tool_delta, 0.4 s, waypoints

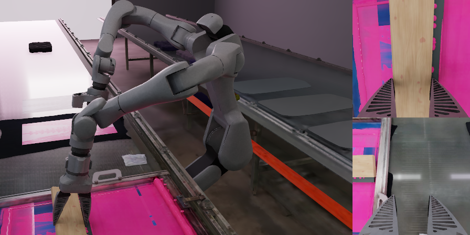R -372 679 1554, -24 97 -8, -33 0 94, 82. L -351 780 1137, -19 98 -12, 92 21 32, 90. Base. Camera 833, 0 34 94, 100 0 0

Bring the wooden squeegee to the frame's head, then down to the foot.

R500500500500500500502 L499656474475500501494 B500500500
